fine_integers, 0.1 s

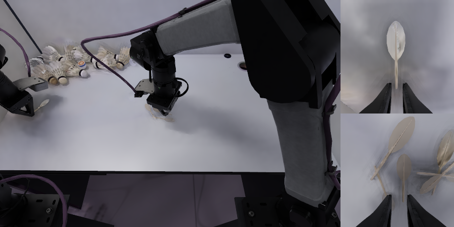R 287 -28 25, -2 -1 -100, 92 -40 -1, 18. L 284 415 15, -1 -1 -100, -49 -87 1, 13. Camera -51 -51 495, 57 2 -82, 1 -100 -1
28709,-2844,2527,26222,17267,-343,1774,28364,41518,1520,30277,-7986,-115,1327

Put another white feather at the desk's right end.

28988,-2801,830,26226,17243,-91,1804,28393,41221,3561,30302,-7992,-58,1326
